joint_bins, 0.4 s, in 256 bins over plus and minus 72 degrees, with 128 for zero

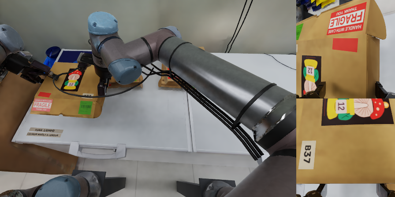R joints 126 -73 86 -112 -78 129, 415 222 248, 0 25 -97, 100 -2 0, 88. L joints 111 -86 99 -88 -122 28, 421 461 263, -1 -58 -82, 2 82 -58, 88. Camera 75 2 750, 50 5 -87, 6 -100 -2

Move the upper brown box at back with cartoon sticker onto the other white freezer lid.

132 135 134 114 127 132 255 134 134 137 116 130 134 255
